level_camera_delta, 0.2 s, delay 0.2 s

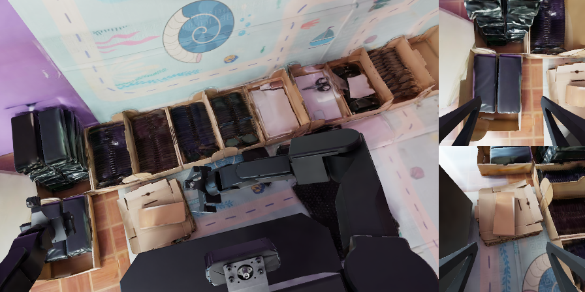R -86 997 222, -70 70 -12, -17 -1 98, 99. L -484 962 132, -13 88 47, 96 -1 27, 85. Camera 1182, 0 93 36, 100 0 0

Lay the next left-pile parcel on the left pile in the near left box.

R500500500500500500501 L466476556502498501501
